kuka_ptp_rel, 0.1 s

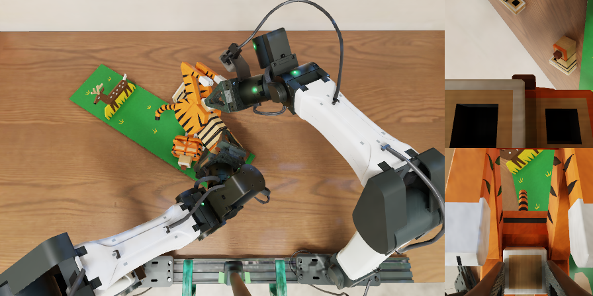R joints 26 110 88 -33 -45 12, 379 49 208, 9 81 -58, 50 -54 -68, 30. L joints -59 84 38 4 -53 93, 295 40 164, 92 5 -39, -34 60 -72, 63. Camera 65 33 784, 33 -1 -95, -1 -100 0

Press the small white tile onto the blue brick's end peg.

R: PTP_REL {A1 0.02, A2 0.06, A3 0.21, A4 -0.37, A5 -0.10, A6 -0.12}
R: GRIP(0.0)
L: PTP_REL {A1 0.00, A2 0.12, A3 0.16, A4 -0.25, A5 -0.07, A6 -0.27}
L: GRIP(22.9)
